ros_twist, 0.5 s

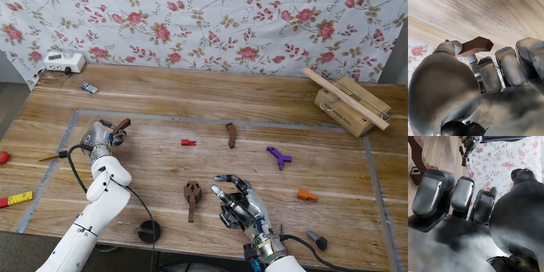R 403 -41 209, 46 76 47, -79 10 61, 34, tips 30 -137 246, 30 -180 245, 29 -143 144, 51 -138 138, 63 -148 117. L 660 283 67, 64 -26 -72, 39 92 1, 11, tips -38 159 225, -39 180 226, -14 157 133, 6 159 130, 23 168 117. Camera 36 -36 891, 60 4 -80, 6 -100 0

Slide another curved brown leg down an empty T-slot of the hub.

right_twist: {linear: {x: 0.067, y: -0.027, z: 0.013}, angular: {x: 0.40, y: 1.00, z: 0.03}}
right_gripper: {position: 0.036}
right_thumb: {thumb_x: 0.000, thumb_y: 0.000, thumb_z: 0.000}
right_index: {index_x: 0.000, index_y: 0.000, index_z: 0.000}
right_middle: {middle_x: 0.000, middle_y: 0.000, middle_z: 0.000}
right_ring: {ring_x: 0.000, ring_y: 0.000, ring_z: 0.000}
right_little: {little_x: 0.000, little_y: 0.000, little_z: 0.000}
left_twist: {linear: {x: 0.000, y: 0.000, z: 0.000}, angular: {x: 0.00, y: 0.00, z: 0.00}}
left_gripper: {position: 0.000}
left_thumb: {thumb_x: 0.000, thumb_y: 0.000, thumb_z: 0.000}
left_index: {index_x: 0.000, index_y: 0.000, index_z: 0.000}
left_middle: {middle_x: 0.000, middle_y: 0.000, middle_z: 0.000}
left_ring: {ring_x: 0.000, ring_y: 0.000, ring_z: 0.000}
left_little: {little_x: 0.000, little_y: 0.000, little_z: 0.000}
